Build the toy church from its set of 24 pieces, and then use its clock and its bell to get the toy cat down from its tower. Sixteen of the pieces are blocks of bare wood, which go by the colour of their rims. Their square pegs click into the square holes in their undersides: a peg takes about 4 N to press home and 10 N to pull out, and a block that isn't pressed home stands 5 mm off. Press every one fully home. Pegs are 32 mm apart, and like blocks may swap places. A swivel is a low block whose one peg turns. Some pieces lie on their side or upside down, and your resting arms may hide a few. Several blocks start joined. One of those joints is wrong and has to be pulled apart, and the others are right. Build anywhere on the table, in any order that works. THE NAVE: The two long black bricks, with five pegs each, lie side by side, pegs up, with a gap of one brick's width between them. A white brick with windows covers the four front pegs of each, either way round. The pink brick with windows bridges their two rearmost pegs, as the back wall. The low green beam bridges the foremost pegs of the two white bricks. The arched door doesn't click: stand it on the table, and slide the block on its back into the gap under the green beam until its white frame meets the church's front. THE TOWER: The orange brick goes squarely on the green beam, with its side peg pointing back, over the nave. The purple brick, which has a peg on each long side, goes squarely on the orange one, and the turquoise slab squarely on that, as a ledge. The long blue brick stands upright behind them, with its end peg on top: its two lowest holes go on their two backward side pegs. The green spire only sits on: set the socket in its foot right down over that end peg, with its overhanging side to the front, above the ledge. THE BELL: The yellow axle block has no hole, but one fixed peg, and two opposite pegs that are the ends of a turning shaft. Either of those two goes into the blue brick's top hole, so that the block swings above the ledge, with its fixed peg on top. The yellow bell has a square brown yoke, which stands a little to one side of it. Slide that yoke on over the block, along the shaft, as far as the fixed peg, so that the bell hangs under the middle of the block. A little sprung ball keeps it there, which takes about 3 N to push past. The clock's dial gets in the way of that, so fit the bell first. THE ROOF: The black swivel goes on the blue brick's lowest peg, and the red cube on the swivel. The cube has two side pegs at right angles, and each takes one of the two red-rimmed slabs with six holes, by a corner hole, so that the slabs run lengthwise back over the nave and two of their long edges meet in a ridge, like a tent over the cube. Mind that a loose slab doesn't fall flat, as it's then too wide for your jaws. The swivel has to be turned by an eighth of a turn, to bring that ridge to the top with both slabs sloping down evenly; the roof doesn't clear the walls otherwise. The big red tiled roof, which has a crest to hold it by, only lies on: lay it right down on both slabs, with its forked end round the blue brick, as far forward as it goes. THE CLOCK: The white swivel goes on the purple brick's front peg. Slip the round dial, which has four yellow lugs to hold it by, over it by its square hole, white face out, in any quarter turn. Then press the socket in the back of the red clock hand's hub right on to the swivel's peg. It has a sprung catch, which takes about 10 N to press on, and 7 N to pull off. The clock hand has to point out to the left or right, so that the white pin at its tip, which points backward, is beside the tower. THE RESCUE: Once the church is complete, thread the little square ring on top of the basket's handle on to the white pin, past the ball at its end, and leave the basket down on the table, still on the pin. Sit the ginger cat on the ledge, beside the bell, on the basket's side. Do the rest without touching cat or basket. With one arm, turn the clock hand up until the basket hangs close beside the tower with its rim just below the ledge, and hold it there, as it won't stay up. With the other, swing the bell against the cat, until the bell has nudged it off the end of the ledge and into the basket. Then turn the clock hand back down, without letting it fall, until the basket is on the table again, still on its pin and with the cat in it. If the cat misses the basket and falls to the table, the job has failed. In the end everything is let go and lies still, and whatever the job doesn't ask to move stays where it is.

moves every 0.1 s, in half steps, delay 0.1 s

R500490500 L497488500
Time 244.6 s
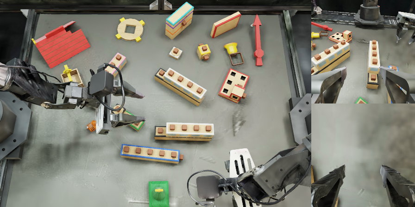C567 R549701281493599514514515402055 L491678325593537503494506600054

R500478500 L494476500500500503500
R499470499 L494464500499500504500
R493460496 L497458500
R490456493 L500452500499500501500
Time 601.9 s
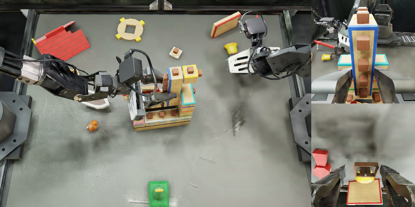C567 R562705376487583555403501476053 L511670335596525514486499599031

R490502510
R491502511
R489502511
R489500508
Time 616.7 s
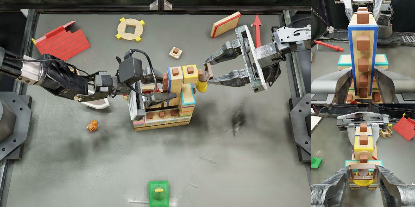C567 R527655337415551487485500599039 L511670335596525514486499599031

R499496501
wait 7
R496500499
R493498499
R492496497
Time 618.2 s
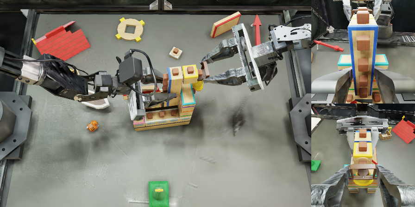C567 R525654337414550487485499599039 L511670335596525514486499599031

R492500497
R490498498
R490498498
R490500498
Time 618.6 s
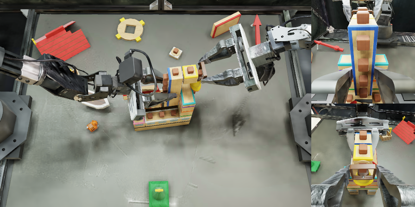C567 R523654337415550487484499599039 L511670335596525514486499599031

R489498497
R493500499
R496498499
hold
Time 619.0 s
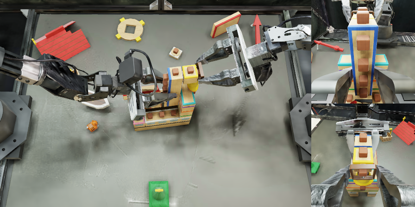C567 R522654336415550487484499599039 L511670335596525514486499599031

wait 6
R499498499
R496498496
R496500499
R494498500
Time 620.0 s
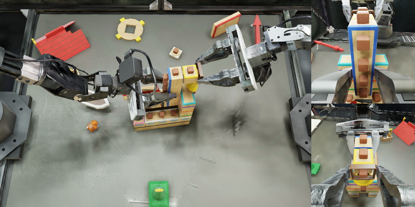C567 R521654336414550487485500599039 L511670335596525514486499599031

R496500499
R494498500
R494498500
hold
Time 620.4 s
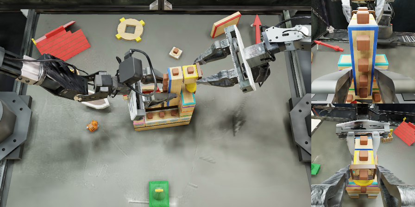C567 R520654336415550487485499599039 L511670335596525514486499599031

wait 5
R499498501
R494498500
R494498500
R493498499
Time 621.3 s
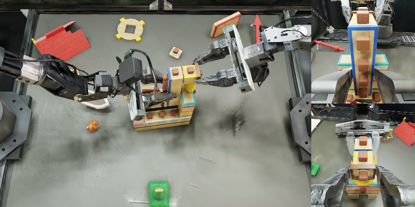C567 R520654336415551487485499599039 L511670335596525514486499599031

R494498500
R496496499
R499494499
R499496499
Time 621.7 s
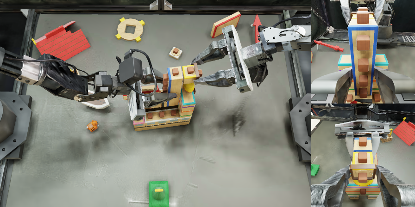C567 R519654336415551487485500599039 L511670335596525514486499599031

R499496499
R499496499
hold
R499496499
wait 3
R497498497500498503490 L501496501
R494496494 L504492501
R496498493 L503494503
R494498491 L506492503500500497490
R494498491 L506490503
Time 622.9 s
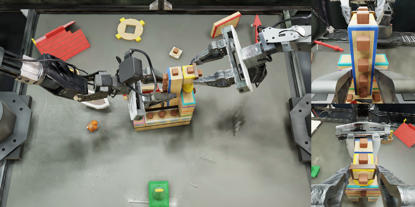C567 R518653335414550487485499599039 L511670335596525514486499599031

R494498491 L506490503
R497500494 L506490506
R496500493 L506492506
R496498493 L506492506
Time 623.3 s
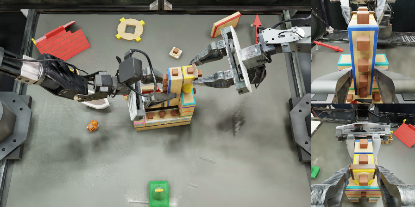C567 R518653335414549487485499599039 L511670335596525514486499599031

R497498494 L504492504
R497500491 L504492504
R497498494 L507490504
R497500494 L504492504
R497500494 L506492506
R499500496 L504492504
R499500496 L506492506
R499502496 L506492506
R499500496 L506492506
R499500496 L504492504
R499500496 L507490504
R499500496 L506488506
R499500496 L504492504
R501502496 L504492504
R499500496 L504492504
R501502499 L504494504
R503502500 L503498503
R503506500 L501500501499498501490
R504508504 L501502501
R504508504
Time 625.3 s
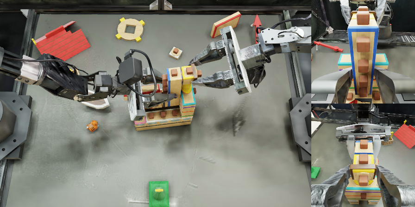C567 R518653335414549487484499599039 L511670335596525513486498599031

R504508504 L500504503
R504506504 L500504503
R507508501
R506508503
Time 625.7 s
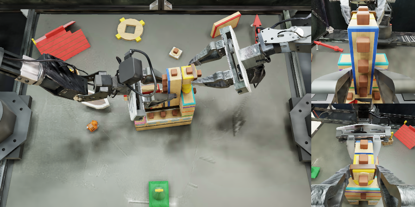C567 R518653335414549487484499599039 L511670335596525514486499599031

R506506503
R506508503 L501502504
R506508503
R506508503
R504506501
R503504503
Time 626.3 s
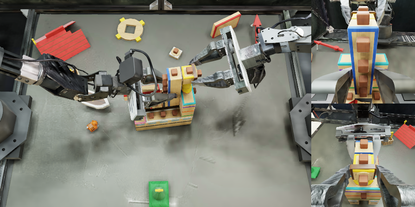C567 R518653335414549487484499599039 L511670335596525514486499599031

R504504501
R503504500
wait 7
R500502500500502500516
R500500500500502500516
R500500500500500500514
hold
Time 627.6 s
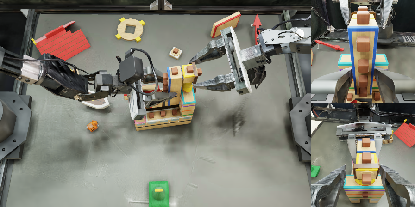C567 R518654335414549487485499599052 L511670336596525515485499599031

hold
R499498504 L499502496
hold
R510496504 L499500496
R521492504 L500502497
R523494506
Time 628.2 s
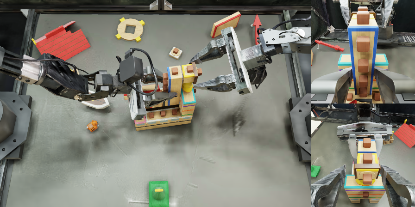C567 R519653335414549487484499599053 L511670336596525515485499599031

R524492507
R528492506 L499502496
R531490506499502499500
R525494506 L499502496
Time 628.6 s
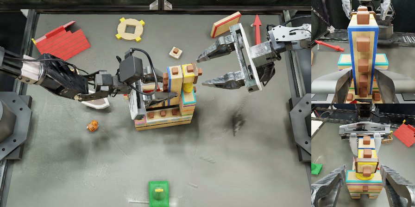C567 R523651335414549487484499599053 L511670336596525515485499599031

R524494505
R527492507
R530490507
R531488509
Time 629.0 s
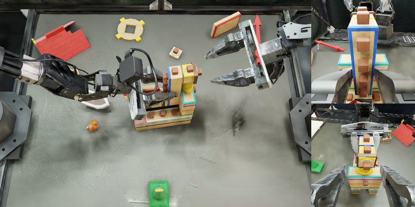C567 R528649336414549487484499599053 L511670336596525515485499599031

R524494505
R522498512507498496500
R522500517513492493500
R521500519513492493500
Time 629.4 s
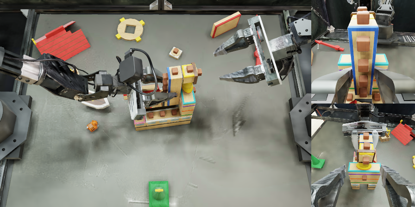C567 R532647337414550487483497598053 L511670336596525515485499599031

R508502526517488495500
R497508528524482493500
R494510525521484493500
R493512527523484492500
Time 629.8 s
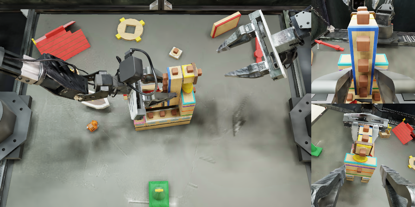C567 R534649340418555485474487596053 L511670336596525515485499599031

R491514528526480492500
R493510524521484493500
R493512524523484495500
R488512525528480495500
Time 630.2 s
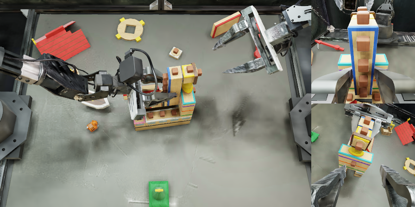C567 R534652343423561484462476589053 L511670336596525515485499599031

R490510521523484495500
R488510522523484495500
R487514527527478493500
R488510520521484496500
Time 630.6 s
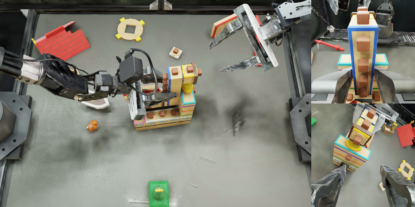C567 R532655346427567485451465580053 L511670336596525515485499599031

R488510522523484495500 L501498501500500500520
R487512527527480493500 L500498500500500500520
R487508521523482495500 L501500499500500500517
R487510521524480496500 L500506500
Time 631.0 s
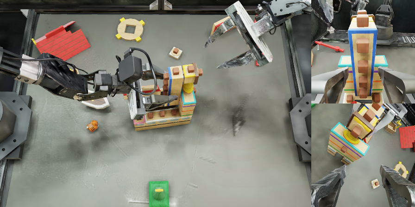C567 R531658350432572486441457569053 L511669336596524514485499599049

R487514521526476495500 L501508501
R488508517521480496500 L500508500
R487508518521480496500 L501506501
R486512520526476495500 L500508500
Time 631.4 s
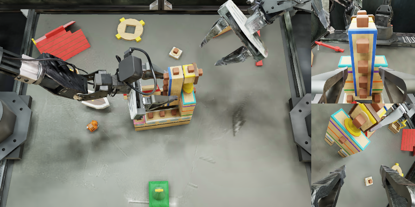C567 R530661353436576488432451555053 L511669336596524514485499599050

R487510518521480496500 L501506499
R487510518521478496500 L500504500
R486512522524474493500
R487510521521478496500
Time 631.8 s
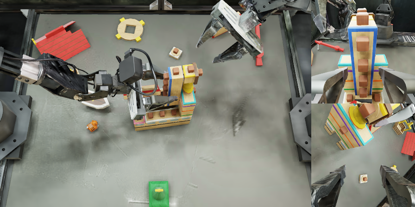C567 R528664356440580489424448539053 L511670336596525514485499599050

R487510518521478496500
R487512521523474495500
R487510521521478496500
R487510521523478495500 L500502500499500501500
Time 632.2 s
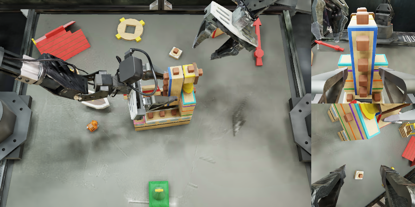C567 R527667359445583491417448522053 L511670336596525514485499599050

R486512522524474493500 L500504500499500504500
R486510520520476495500 L500504500
R487508521520476495500 L501502499500502503500
R487510521523474495500 L501500501499500504500
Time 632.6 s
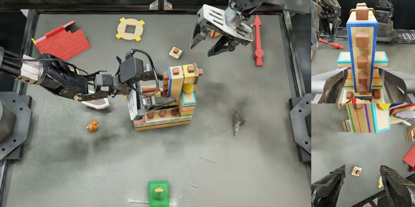C567 R526671362450587493413451504053 L510671335595528514486499599050

R488510520520476495500 L503496500
R486510522518474496500 L501498501500500503500
R486512525520472495500 L501496501500500503500
R487510524518476496500 L503494500
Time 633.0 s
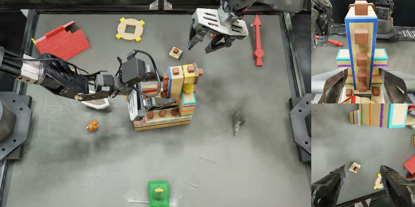C567 R525674365455589495412455486053 L510673335594531514486499599050

R487508524520478495500 L503494503500500503500
R487510524520474495500 L503494500
R486508522518476496500 L501492501500500503500
R486508522518474496500 L503492503
